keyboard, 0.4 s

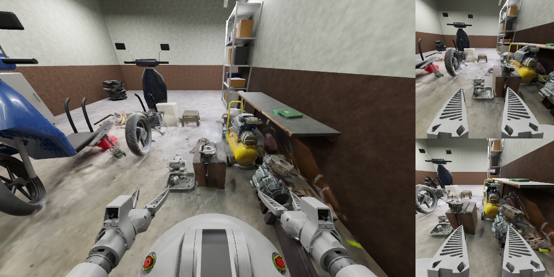R 288 464 288, 0 41 91, 100 0 0, 119. L -232 458 293, 0 38 92, 100 -2 1, 119. Base. Camera 662, 0 54 84, 100 0 0

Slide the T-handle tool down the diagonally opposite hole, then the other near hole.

L> x1 B 19 -5 0.2
